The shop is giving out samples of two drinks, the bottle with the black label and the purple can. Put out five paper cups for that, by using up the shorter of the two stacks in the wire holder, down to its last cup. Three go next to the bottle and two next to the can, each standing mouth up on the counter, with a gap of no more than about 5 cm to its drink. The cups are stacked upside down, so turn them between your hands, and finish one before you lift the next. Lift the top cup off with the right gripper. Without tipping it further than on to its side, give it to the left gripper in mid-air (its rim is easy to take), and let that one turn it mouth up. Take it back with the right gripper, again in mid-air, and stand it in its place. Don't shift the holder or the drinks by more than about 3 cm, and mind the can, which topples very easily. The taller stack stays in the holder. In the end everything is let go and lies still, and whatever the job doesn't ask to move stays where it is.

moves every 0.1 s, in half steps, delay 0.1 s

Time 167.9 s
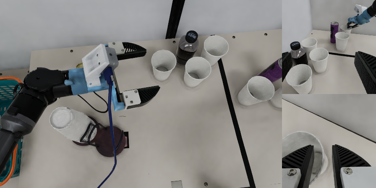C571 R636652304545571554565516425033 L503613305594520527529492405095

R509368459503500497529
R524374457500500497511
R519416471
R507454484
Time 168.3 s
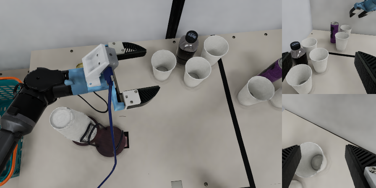C571 R638632298547569555565516425069 L503613305594520527529492405095

R497484492
R497492494
R500490494
R501490496
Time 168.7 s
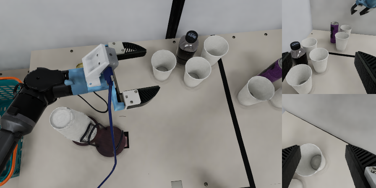C571 R638630297546570554565515425069 L503613305594520527529492405095

R500490497
R500490497
R500490497
R500488497
R500488497
R500490497
R500490497
R500488497
R500488497
R500488497
R500488497
R500488497
R500490497
R500492497
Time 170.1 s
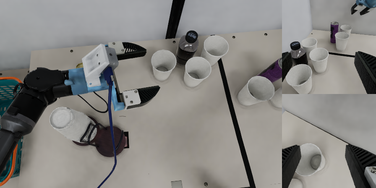C571 R638629297546570554565515426069 L503613305594520527529492405095

R500494497
R500496500
hold
hold
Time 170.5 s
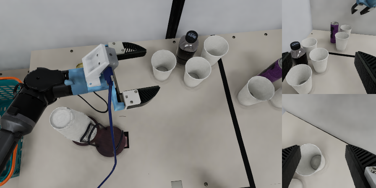C571 R638629297546570555565515426069 L503613305594520527529492405095

hold
hold
hold
hold
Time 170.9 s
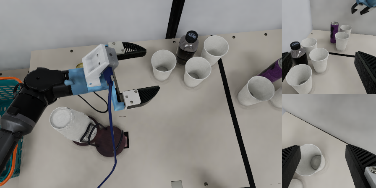C571 R638628297546570555565515426069 L503613305594520527529492405095

hold
hold
hold
hold
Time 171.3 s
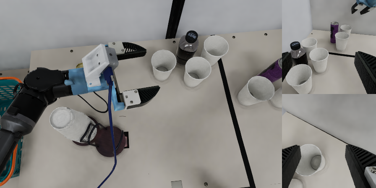C571 R638628297546570555565515426069 L503613305594520527529492405095

hold
hold
hold
hold
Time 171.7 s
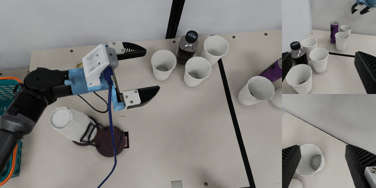C571 R638628297546570555565515426069 L503613305594520527529492405095

done
